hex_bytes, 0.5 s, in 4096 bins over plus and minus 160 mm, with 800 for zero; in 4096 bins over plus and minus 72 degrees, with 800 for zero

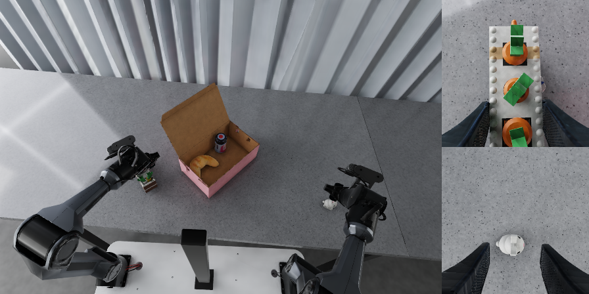R 411 714 303, 25 86 44, 88 -1 -47, 44. L -268 757 420, -28 88 38, 81 0 59, 46. Camera 834, 2 83 56, 100 -3 0

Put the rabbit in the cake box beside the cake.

7467F79FE7F68028148ED70C7B044468481AA9FFFF
